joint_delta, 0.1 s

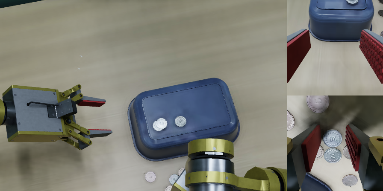R joints -76 111 -160 93 7 -117 34, 301 -61 15, 0 0 -100, -65 76 0, 30. L joints -114 -84 124 -95 -57 80 49, 466 82 103, 0 -75 -66, -100 0 0, 57. Camera 187 62 952, 34 -8 -94, -23 -97 0

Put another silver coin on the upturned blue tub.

R500499500501501500501491 L502500500503499500502499
